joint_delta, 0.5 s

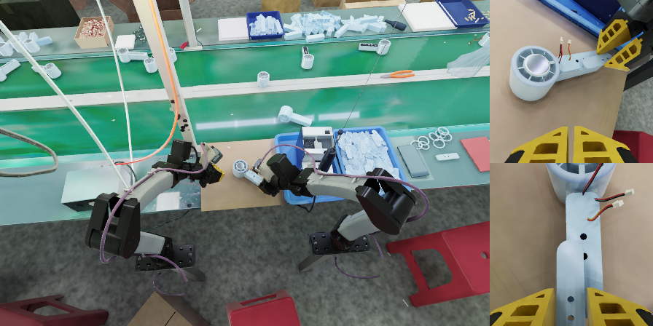R joints 45 83 36 -5 -5 -4, 235 -60 57, 37 48 -79, 77 -63 -2, 17. L joints -20 81 42 -16 45 20, 257 93 120, 14 -80 -58, -85 -40 35, 0. Camera -171 28 962, 48 -3 -88, -8 -100 -2

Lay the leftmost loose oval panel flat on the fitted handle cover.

R500518518526515499487
